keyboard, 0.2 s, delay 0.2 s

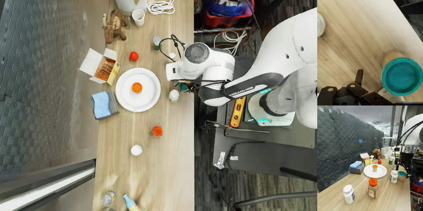R 106 884 252, -1 100 0, 74 0 -67, 83. Camera 932, -1 99 17, 100 1 0

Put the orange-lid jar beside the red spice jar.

> a3 r21
